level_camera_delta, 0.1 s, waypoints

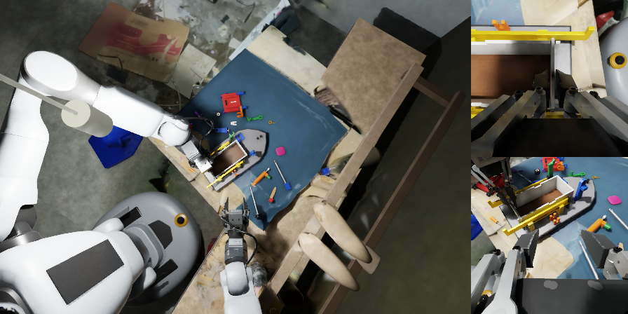R 4 951 -39, 0 63 78, 100 -1 1, 59. L -109 1041 82, 30 87 -40, -81 2 -58, 11. Camera 1087, 0 99 13, 100 0 0

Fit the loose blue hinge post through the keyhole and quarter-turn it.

R500500500500500500501 L500500500500500500498
